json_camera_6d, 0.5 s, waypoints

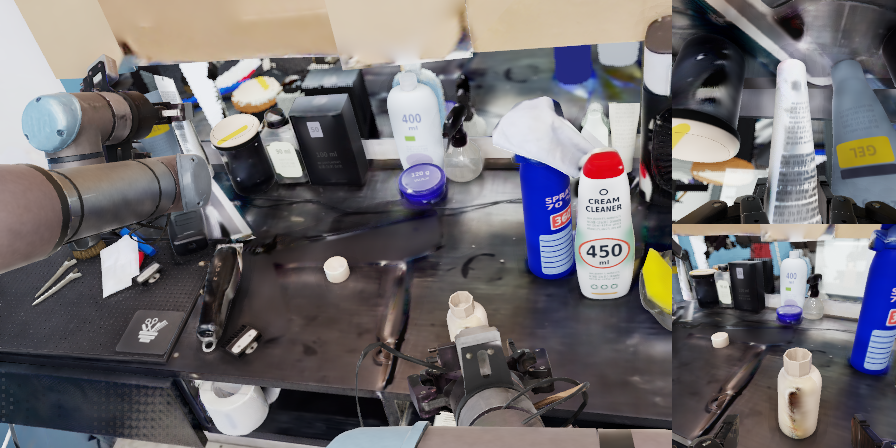R 156 154 940, 2 -21 98, 97 -21 -6, 87. L -266 -187 1350, 36 -18 91, -93 0 37, 42. Camera 844, -23 -72 -66
{"right": {"position": [0.156, 0.154, 0.940], "rotation": [-0.223, -0.955, -0.196, 0.975, -0.215, -0.064], "gripper": 0.087}, "left": {"position": [-0.266, -0.187, 1.350], "rotation": [0.065, 0.983, 0.169, -0.929, -0.002, 0.371], "gripper": 0.042}}

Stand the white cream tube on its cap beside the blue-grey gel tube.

{"right": {"position": [0.161, 0.155, 0.943], "rotation": [-0.245, -0.950, -0.196, 0.969, -0.234, -0.074], "gripper": 0.087}, "left": {"position": [-0.262, -0.181, 1.357], "rotation": [0.065, 0.984, 0.167, -0.928, -0.002, 0.372], "gripper": 0.002}}
